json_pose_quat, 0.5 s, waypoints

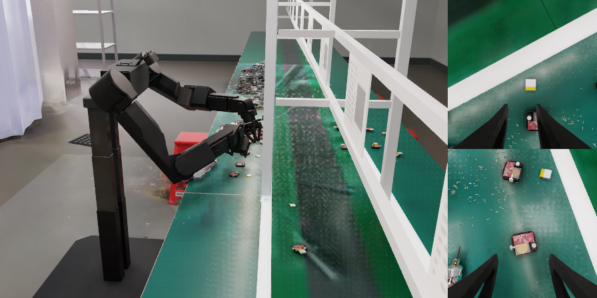R 431 142 63, 12 57 -81, 97 -23 -2, 59. L 498 309 76, 33 -18 -93, -47 -88 0, 33. Camera 561 -1765 785, -10 93 -34, 99 10 0
{"right": {"position": [0.431, 0.142, 0.063], "rotation": [0.198, -0.749, -0.586, -0.237], "gripper": 0.059}, "left": {"position": [0.498, 0.309, 0.076], "rotation": [0.048, 0.952, -0.240, 0.186], "gripper": 0.033}}

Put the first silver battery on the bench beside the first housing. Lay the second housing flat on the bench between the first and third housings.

{"right": {"position": [0.437, 0.131, 0.079], "rotation": [0.192, -0.749, -0.586, -0.242], "gripper": 0.060}, "left": {"position": [0.498, 0.311, 0.076], "rotation": [0.046, 0.952, -0.240, 0.185], "gripper": 0.034}}
